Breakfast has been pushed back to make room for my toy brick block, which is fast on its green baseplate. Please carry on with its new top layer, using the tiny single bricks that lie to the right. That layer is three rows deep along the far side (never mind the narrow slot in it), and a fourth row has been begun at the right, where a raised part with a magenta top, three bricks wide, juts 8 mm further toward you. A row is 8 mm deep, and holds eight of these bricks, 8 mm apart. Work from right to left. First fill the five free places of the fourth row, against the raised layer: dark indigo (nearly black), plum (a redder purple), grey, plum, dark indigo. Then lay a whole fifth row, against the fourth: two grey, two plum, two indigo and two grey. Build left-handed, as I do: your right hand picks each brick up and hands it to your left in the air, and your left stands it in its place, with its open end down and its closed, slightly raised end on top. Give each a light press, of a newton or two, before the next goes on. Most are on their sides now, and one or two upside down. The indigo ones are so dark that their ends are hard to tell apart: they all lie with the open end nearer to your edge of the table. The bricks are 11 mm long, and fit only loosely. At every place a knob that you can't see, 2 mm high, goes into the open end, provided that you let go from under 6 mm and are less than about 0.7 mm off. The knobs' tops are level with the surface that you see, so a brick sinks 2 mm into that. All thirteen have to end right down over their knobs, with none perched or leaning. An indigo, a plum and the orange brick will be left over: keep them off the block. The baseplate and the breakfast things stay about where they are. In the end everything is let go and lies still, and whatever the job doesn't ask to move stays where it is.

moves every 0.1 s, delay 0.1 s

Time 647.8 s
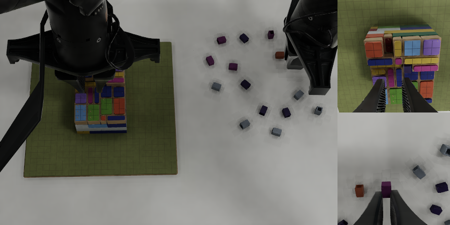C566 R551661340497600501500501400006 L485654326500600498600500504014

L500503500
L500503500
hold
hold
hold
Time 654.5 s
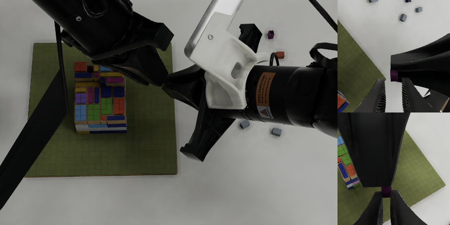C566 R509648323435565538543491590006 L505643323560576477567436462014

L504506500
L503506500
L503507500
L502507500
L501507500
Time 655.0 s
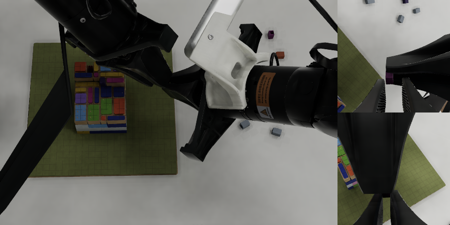C566 R509648323435565538544491590006 L506643322561576478567436462014

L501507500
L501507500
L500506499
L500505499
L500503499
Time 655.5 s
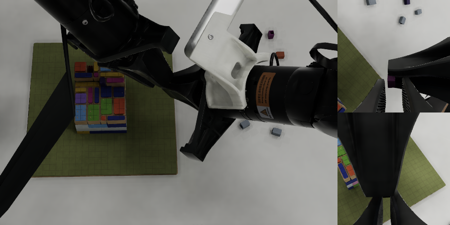C566 R509648323435565538544491590006 L506644323561576478567436462014

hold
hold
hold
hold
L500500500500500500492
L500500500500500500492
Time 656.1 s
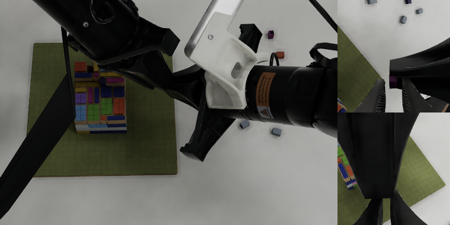C566 R509648323435565538544491590006 L506645322560577478567436462012

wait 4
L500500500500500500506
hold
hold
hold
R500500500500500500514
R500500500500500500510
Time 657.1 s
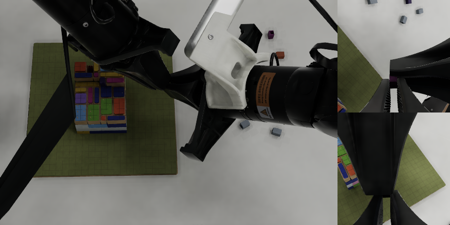C566 R509648323435565538544491590008 L506645322560577478567436462006

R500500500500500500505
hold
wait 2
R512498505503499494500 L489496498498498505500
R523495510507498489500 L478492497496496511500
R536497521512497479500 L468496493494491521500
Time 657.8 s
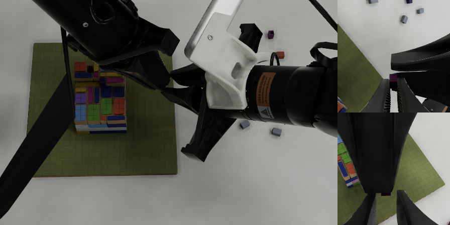C566 R510648324436567538542489590017 L505645322559578478569437463006

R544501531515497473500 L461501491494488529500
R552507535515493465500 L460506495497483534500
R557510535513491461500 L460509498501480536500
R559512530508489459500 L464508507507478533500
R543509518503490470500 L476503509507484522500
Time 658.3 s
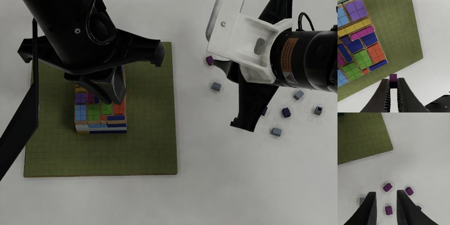C566 R526649336461579548524458588017 L492648319528594480593469483006

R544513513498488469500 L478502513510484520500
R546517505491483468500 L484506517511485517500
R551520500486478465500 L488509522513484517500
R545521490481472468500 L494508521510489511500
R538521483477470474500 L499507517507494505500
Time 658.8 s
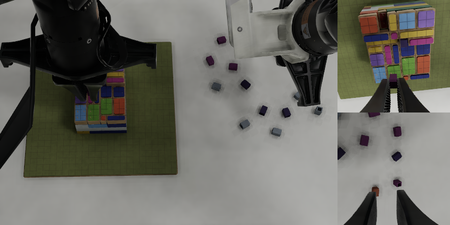C566 R544653342489591540482459589017 L485651322503600493600497501006

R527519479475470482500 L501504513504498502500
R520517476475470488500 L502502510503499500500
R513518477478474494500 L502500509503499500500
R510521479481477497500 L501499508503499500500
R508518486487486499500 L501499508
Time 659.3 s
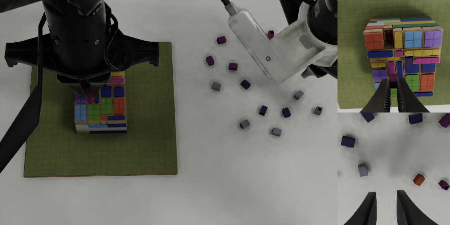C566 R553659336500599511441491580017 L485654324501600496600499504006

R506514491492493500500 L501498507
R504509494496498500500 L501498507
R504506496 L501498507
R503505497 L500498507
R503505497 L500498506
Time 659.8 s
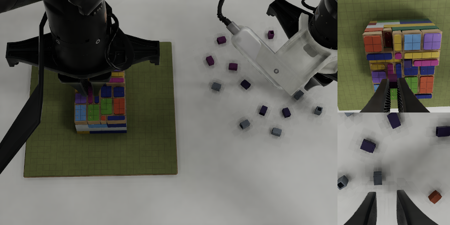C566 R554663334500600504434497575017 L485654325501600496600499504006

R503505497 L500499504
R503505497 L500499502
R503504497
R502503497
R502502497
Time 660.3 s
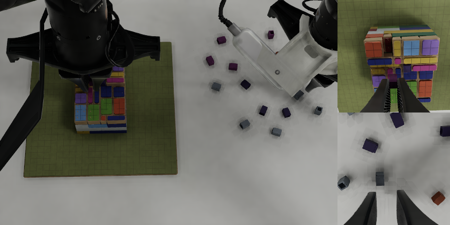C566 R555664333501600503434498575017 L485654326501600498600499505006

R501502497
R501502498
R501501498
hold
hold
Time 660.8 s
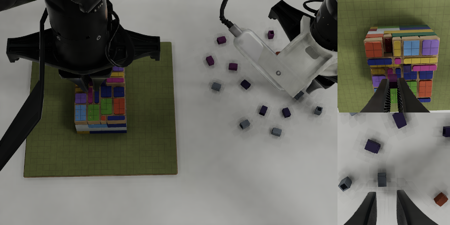C566 R555664333501600502434499575017 L485654326501600498600499505006

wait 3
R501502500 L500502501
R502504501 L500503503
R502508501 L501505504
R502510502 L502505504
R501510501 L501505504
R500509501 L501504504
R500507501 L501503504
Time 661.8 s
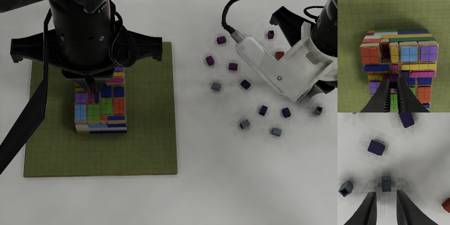C566 R556667333501600502434499575017 L486655327500600498600500505006

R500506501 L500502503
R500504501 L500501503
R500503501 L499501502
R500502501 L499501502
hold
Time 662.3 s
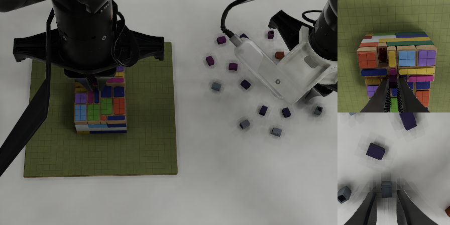C566 R556669333500600502434499575017 L486656327501600498600499505006

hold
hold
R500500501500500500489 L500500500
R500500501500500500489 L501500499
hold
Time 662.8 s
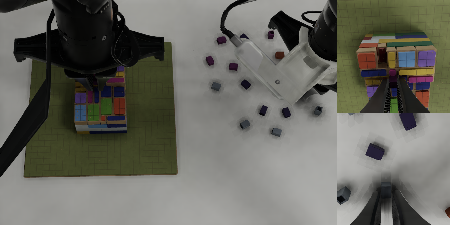C566 R556669333500600502434499575008 L486656327501600498600499505006

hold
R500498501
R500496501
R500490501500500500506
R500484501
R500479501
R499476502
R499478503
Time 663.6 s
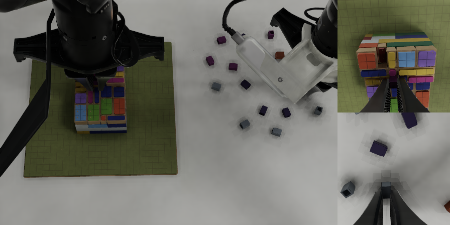C566 R556667332501600501434499575006 L486656327501600498600499505006

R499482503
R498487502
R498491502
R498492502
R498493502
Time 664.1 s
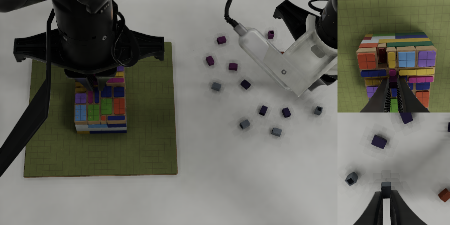C566 R556663333501600501434500575006 L486656327501600498600499505006

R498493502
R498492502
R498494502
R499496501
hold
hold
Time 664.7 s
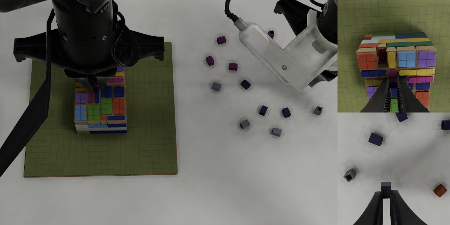C566 R556661333500600502434499575006 L486656327501600498600499505006

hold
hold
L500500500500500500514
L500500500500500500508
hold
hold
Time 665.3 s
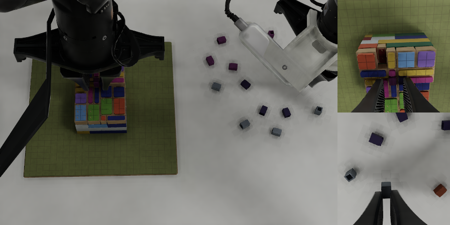C566 R556661333500600502434499575006 L486656327501600498600499505015

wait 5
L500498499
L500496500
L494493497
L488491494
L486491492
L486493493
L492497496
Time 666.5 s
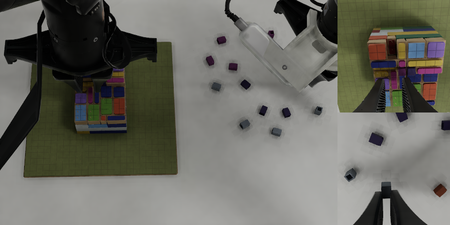C566 R556661333500600502434499575006 L484655326501600498600500505014

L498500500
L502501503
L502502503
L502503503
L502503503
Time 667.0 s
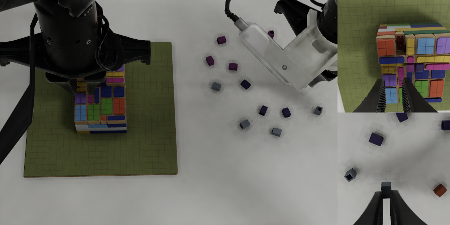C566 R556661333500600502434499575006 L483655325500600498600500505014

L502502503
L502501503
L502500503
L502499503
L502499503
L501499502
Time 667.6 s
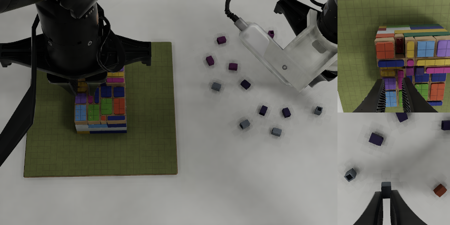C566 R556661333500600502434499575006 L483656325500600498600500505014

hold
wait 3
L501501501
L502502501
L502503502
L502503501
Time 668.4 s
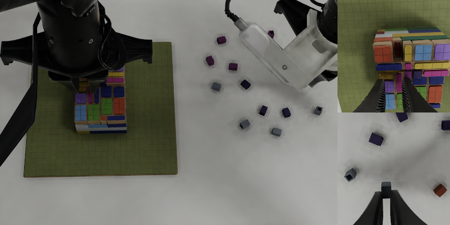C566 R556661333500600502434499575006 L483656326501600498600499504014

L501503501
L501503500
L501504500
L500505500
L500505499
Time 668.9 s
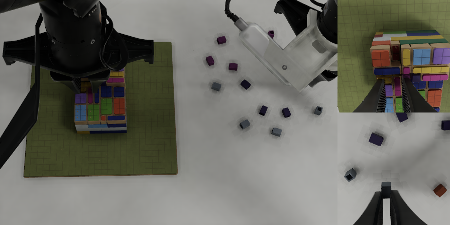C566 R556661333500600502434499575006 L483657327501600498600499504014

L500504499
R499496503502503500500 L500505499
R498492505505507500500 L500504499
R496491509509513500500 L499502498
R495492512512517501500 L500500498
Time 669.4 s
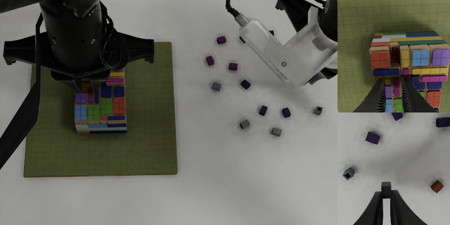C566 R556660334500600504437497578006 L484657327501600499600499504014

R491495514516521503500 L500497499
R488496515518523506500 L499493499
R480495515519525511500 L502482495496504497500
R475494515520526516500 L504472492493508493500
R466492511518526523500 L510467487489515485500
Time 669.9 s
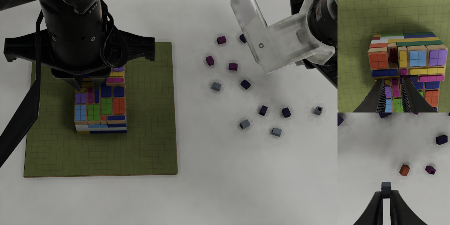C566 R551657339497597526464475590006 L484655327502600498600498502014

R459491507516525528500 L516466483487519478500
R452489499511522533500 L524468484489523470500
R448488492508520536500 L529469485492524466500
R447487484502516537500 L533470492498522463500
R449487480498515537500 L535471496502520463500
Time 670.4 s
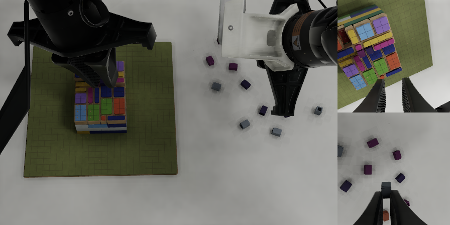C566 R534653339474585545508455589006 L491646324533592480591464479014

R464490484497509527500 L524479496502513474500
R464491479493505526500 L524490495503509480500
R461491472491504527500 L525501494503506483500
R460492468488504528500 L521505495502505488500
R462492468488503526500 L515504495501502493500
